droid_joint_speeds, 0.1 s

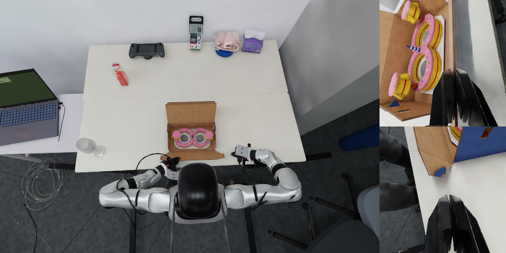R joints -16 -106 51 -12 53 -23 42, 186 -195 69, 18 68 -71, 97 -26 0, 0. L joints -20 88 -69 -42 10 3 14, 175 76 52, 49 -72 -50, -71 1 -70, 2. Camera 34 27 1016, 31 -1 -95, -4 -100 0

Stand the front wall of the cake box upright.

[0.00, 0.00, 0.00, 0.00, 0.00, 0.00, 0.00, 1.00, -0.46, 0.07, 0.26, 0.05, -1.04, -0.03, -0.88, 1.00]
